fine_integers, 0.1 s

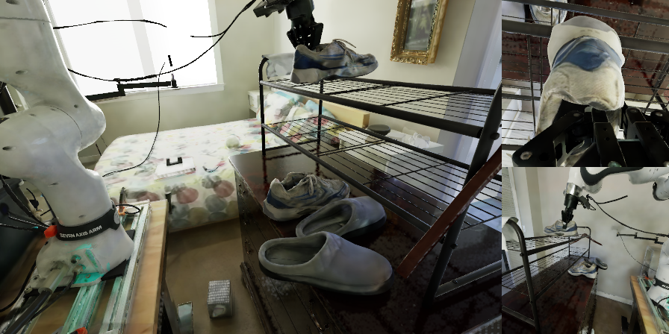R 630 143 401, 27 5 -96, -21 98 -1, 16. Camera 279 -564 427, 19 89 -42, 97 -24 -7
62987,14260,40093,-2987,28445,310,1617

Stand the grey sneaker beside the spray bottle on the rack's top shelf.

65674,15657,38545,-3089,28459,575,0
